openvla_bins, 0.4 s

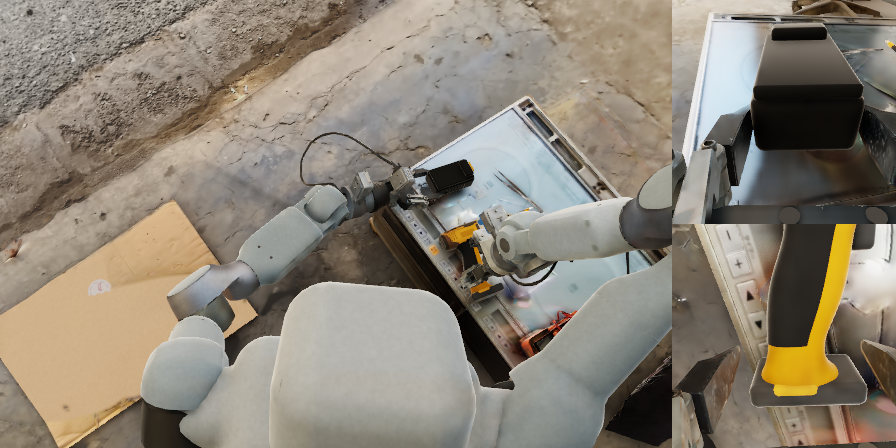R 324 127 1280, -4 35 94, 93 -33 16, 80. L 243 -99 1360, 90 -21 37, 36 84 -40, 62. Camera 1480, 1 -33 -94

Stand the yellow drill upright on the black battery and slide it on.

129 137 139 130 131 128 201 128 130 134 128 128 128 54
